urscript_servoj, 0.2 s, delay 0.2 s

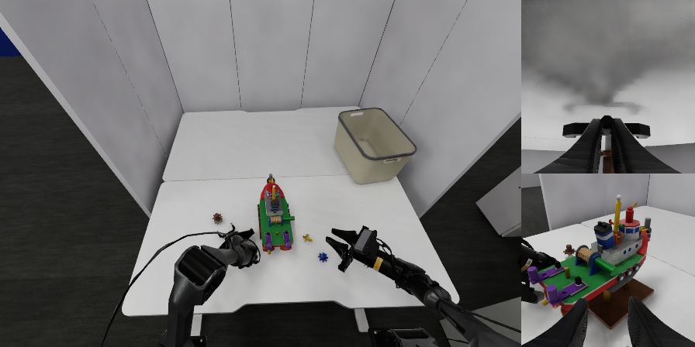R joints -1 68 -20 -70 -50 46, 274 -150 231, 65 72 -23, 74 -67 -1, 31. L joints -36 117 -51 82 42 38, 379 203 34, 62 36 -70, -51 86 -2, 8. Camera -45 70 929, 65 0 -76, -3 -100 -3
servoj([-0.0230, 1.1919, -0.3508, -1.2204, -0.8725, 0.7986]) # right
rq_move(176) # right
servoj([-0.6337, 2.0355, -0.8896, 1.4347, 0.7415, 0.6640]) # left
rq_move(234) # left

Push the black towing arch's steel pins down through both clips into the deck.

rq_move(173) # right
servoj([-0.6593, 1.6811, -0.7587, 1.2553, 0.7916, 0.6528]) # left
rq_move(255) # left
